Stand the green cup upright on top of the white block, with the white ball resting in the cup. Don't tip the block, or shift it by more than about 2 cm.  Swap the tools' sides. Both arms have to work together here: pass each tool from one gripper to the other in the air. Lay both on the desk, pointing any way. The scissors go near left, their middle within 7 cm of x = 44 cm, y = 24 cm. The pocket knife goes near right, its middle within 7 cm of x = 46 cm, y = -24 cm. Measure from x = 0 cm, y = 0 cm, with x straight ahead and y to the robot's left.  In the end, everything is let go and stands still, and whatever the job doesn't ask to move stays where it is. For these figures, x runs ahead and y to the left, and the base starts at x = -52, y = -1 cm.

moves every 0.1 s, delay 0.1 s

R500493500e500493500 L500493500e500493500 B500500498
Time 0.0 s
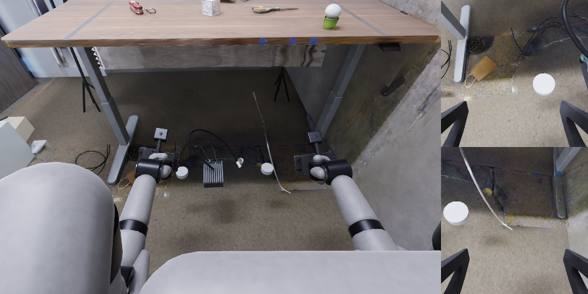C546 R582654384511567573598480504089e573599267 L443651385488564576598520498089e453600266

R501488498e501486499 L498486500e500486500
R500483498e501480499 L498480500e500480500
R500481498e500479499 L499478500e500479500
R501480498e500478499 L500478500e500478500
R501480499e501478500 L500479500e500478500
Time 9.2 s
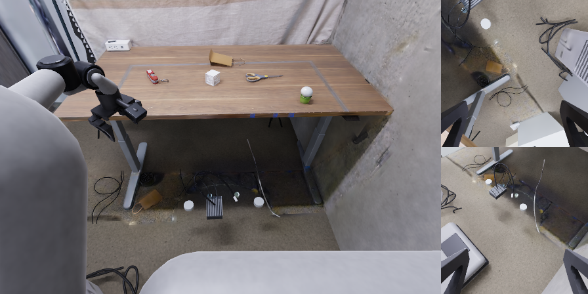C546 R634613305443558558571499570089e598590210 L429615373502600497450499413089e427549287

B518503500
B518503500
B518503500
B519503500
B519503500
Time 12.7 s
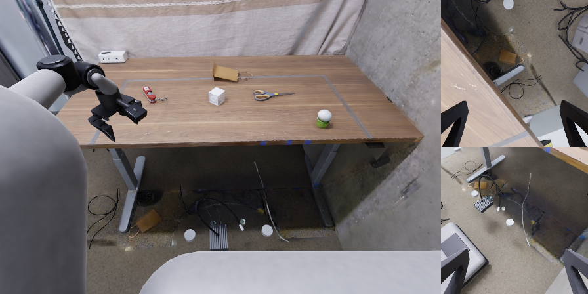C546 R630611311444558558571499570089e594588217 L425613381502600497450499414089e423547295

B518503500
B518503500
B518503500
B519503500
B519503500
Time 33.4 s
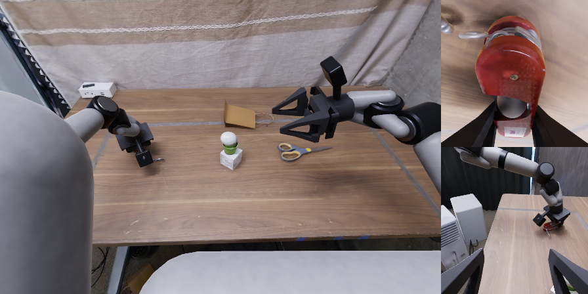C546 R530570344402517491491499600061e606583264 L428638388482594529414499449031e430556295

L501499501
hold
hold
hold
L502489499
L504479498
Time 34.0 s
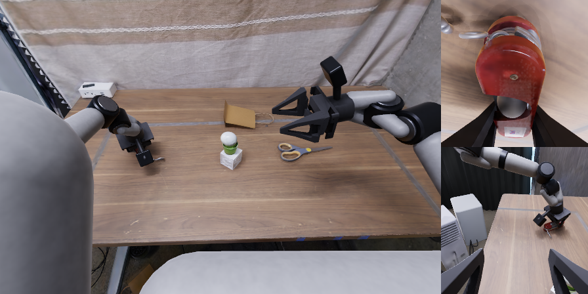C546 R530570344402517491491499600061e606583264 L429638388483594529414500449031e429555295

L508461496500499499490
L509447495499498499490
L521444491497495492490
L531450486494491485490
L538464480490489481490
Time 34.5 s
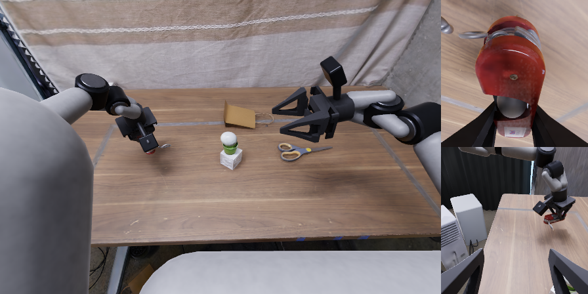C546 R530570344402517491491499600061e606583264 L439619383493597522417507444031e423548291

L541474478488488479490
L542478478488488478490
L542478478488488477490
L542478478488488477490
L542480476488488478490
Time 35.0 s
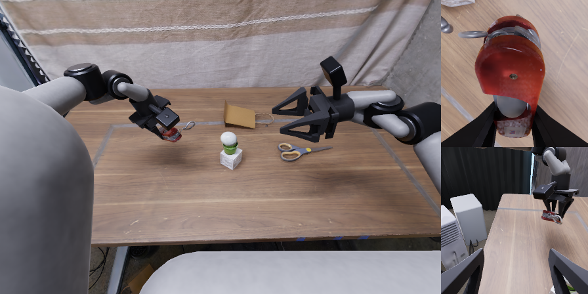C546 R530570344402517491491499600061e606583264 L463606373531595504438524425031e420543287

L543481475487488478490
L543482476487488477490
L543481477488488476490
L543481476488488476490
L543482476487488477490
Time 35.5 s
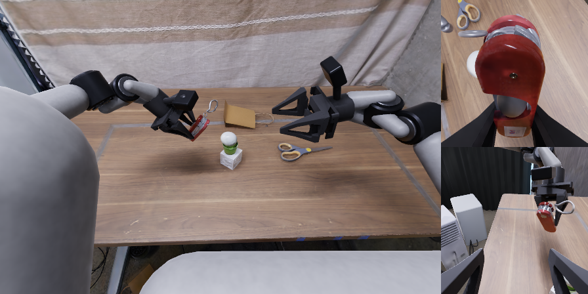C546 R530570344402517491491499600061e606583264 L486595362568573496467526409031e417541282

L543482477487488477490
L544482477487488477490
L543482476486488477490
L540483477487488478490
L537484479488489480490e498517491
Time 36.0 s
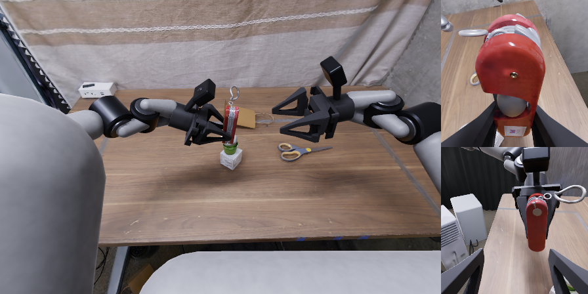C546 R530570344402517491491499600061e606583264 L509585351593537501497512401031e415544278

L528489484491492485490e499517493
L520493488494495489490
L510495494497497494490
L507493495499500497490
L503496497
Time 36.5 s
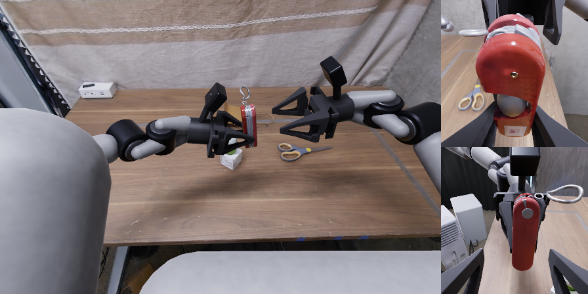C546 R530570344402517491491499600061e606583264 L519582346598519509509500400031e415549276

L502497497
L502498497
L502498497
L501499499
hold
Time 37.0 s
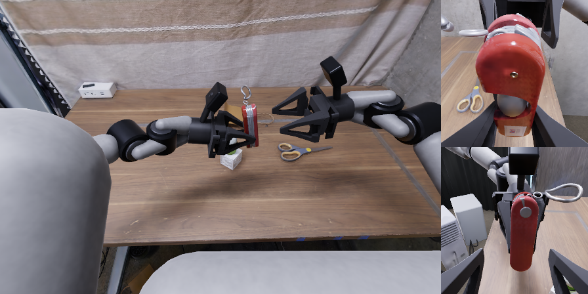C546 R530570344402517491491499600061e605583265 L520581345598519509509499400031e415549276

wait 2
R490500503
R479500506499501501500
R469502506
R467503504
R472502501
R480500501
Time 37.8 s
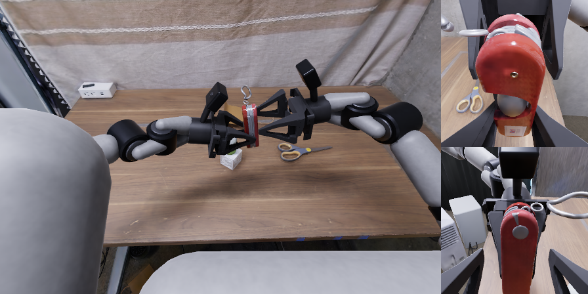C546 R518571345402517491491500600061e603584269 L520581345598518509509499400031e415549276

R490499502500501501460e501496504
R495499501500501501460e502495502
R499499502500501500473
R500501501500501500488
R500501501500501500488
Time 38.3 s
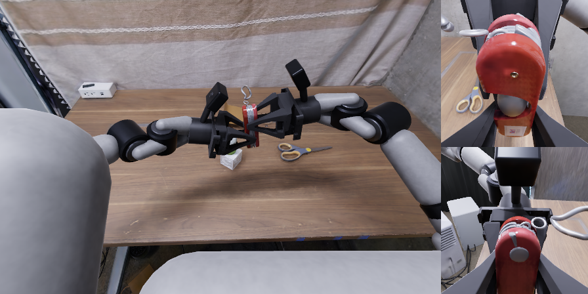C546 R514571345402516491491499600031e602584270 L520581345598518509509499400031e415549276

R500501502499501500488
hold
hold
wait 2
L500499500500500500528
L500499500500500500528
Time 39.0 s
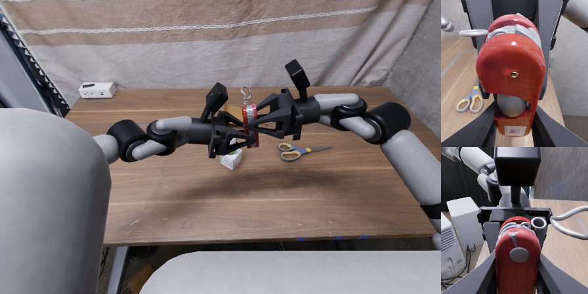C546 R514571345402516492492499600031e602583270 L520581345598519509509499400035e415549276

L500499499500500500520
R500498499
R500498499
R500498499
R500498499
R500498499 L493498500
L485496499
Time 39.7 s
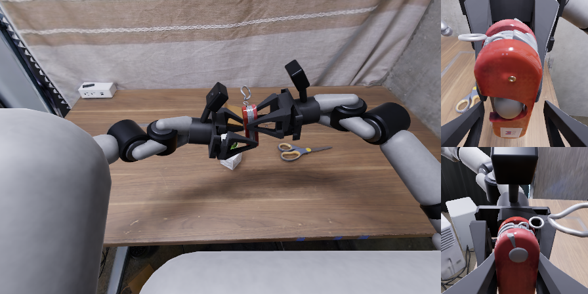C546 R514571345402516492492499600030e603583270 L520581345598518509509499400057e414549275

R509497500 L470496497500501500500
R518496501 L460494497500501499500
R533508502501499491490 L462501499500503494493
R541520502502499484490e525472493 L470506500500506488493
R543530503503499477490e528464495 L482511502499505489500
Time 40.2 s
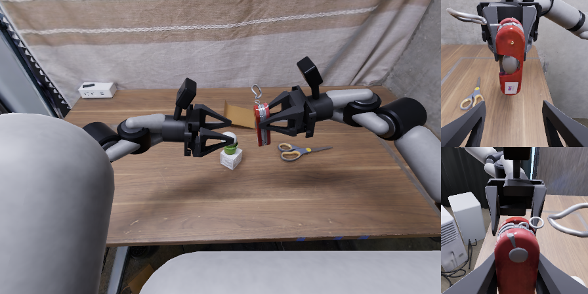C546 R522572346403522491491499600030e606579269 L506578344599510505505500400053e411543271

R540537502503498473490 L493507501500504491500
R539537502504498471490 L498501501501503495500
R539536502504498471490
R538536501503498471490
R538535501503498472490e512464502
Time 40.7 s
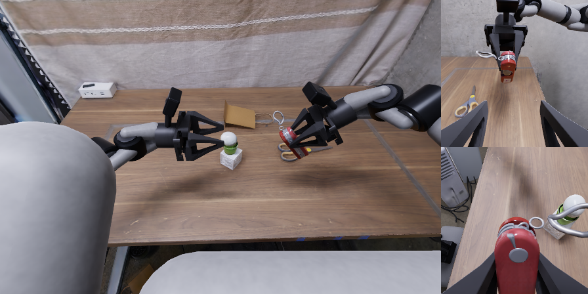C546 R542591347424565493489498599030e616564268 L503580344600500500500499400050e412549271

R539533502504498471490e510465503
R541532504505498471490
R540531505505499472490
R539532503504499472490
R536533501503498473490
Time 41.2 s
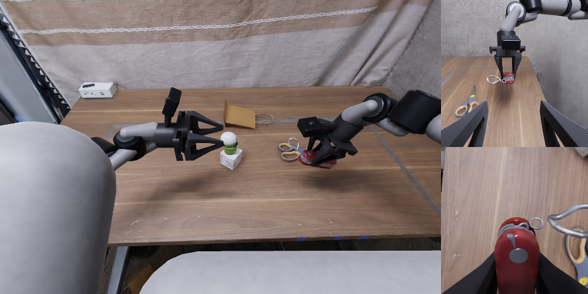C546 R562610348465594496485498599030e619553269 L502580344600500499499499400050e412549271

R534533502504498474490e496496507
R524535503503499482490e494503507
R516535506503500489490
R507529508503500495490
R499529502
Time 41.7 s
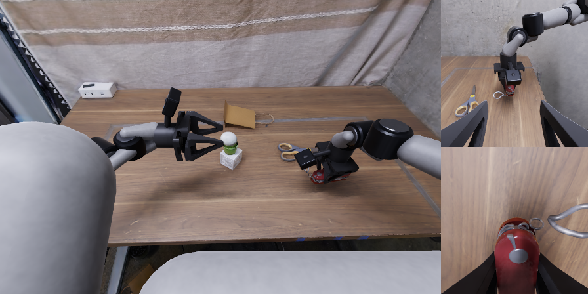C546 R576628349499600500483500598030e617555271 L502580344600500499499499400050e412549271

R497522499
R498513499
R499508501
R500507502
R500505501e499498502
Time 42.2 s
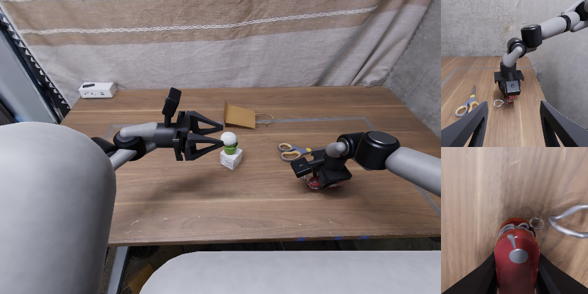C546 R575636349499600499483500598030e615560271 L502580344600500499499499400050e412549271

R499503500e500497502
hold
R501498503
R501498502
R501498502
R501498502
R501498502
R501498501
R501499501
hold
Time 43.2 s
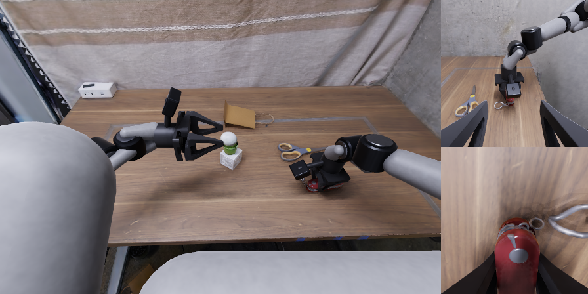C546 R575638348499600499482500598031e615560272 L502580344600500499499499400050e412549271

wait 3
R500499500500500500522
R500499500500500500522
R499499500500500500516
hold
hold
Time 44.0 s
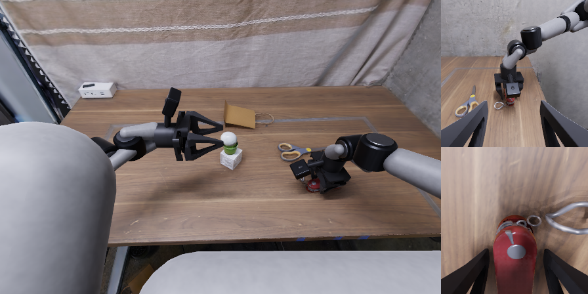C546 R575638349499600500482500598051e615559272 L502580344600500499499499400050e412549271

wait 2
R499492499
R499483499
R499468503500500500493
R504459506500500499493
R507467528
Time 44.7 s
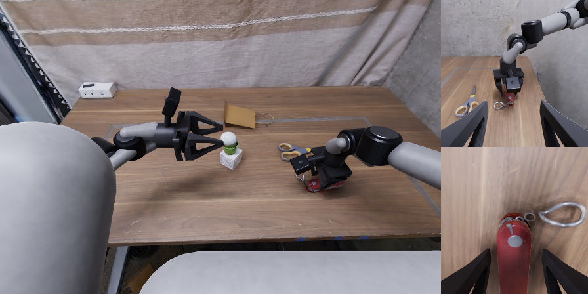C546 R574630350498600500482500598046e615557273 L502580344600500499499499400050e412549271

R508481545
R506494556500499500500e476508536
R500497558e471505541
R500497555
R498497549501498501500
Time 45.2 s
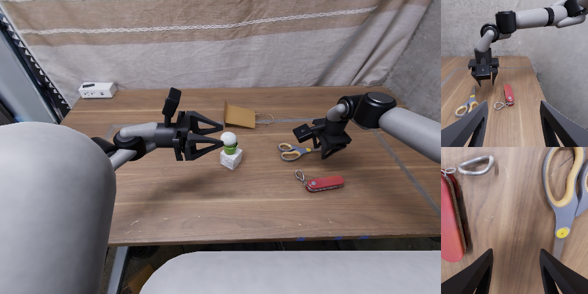C546 R579625373500600500481500598044e608557286 L502580344600500499499499400050e412549271

R497497536
R498496525e480489523
R497497512e489489513
R498496505
R497498501
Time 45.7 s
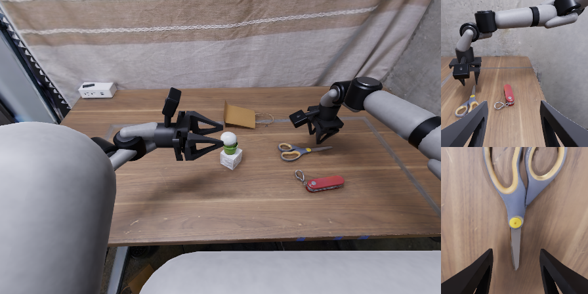C546 R580624387500600501480499598044e598556297 L502580344600500499499499400050e412549271

hold
hold
R498500500
hold
hold
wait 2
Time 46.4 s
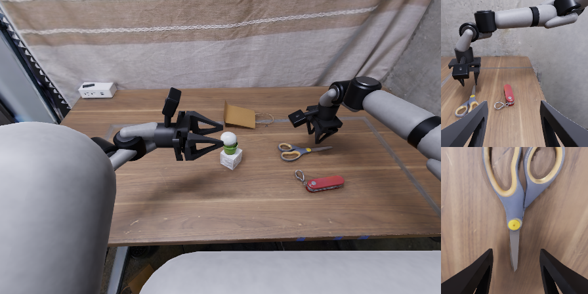C546 R579624387500600501480499598044e597557298 L502580344600500499499499400050e412549271

R498508499499498500500
R496517498499496500500
R496526499
R498533497
R499529496e491504504
R500519498e493500504
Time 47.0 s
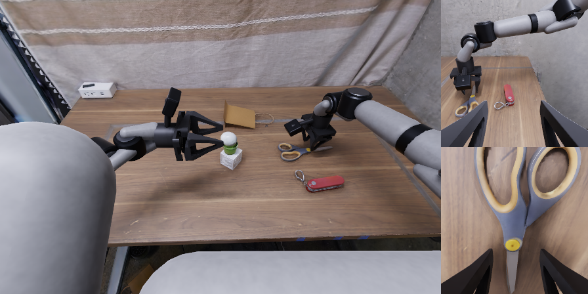C546 R578635387499600500476499597044e594560299 L502580344600500499499499400050e412549271

R500508500
R499503503
R501501502500499499466
R503500501500500499466
R502500500500500499479
